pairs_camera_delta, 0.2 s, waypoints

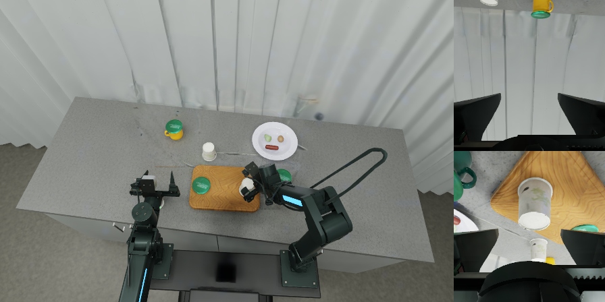R 113 136 1118, -30 1 95, -79 55 -26, 86. L -240 82 960, 6 -82 58, -100 -3 6, 86. Camera 1169, 0 -50 -87

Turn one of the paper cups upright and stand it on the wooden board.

R: position x=-6 y=+4 z=+7 rotation rx=-3.9 ry=-0.6 rz=-2.7
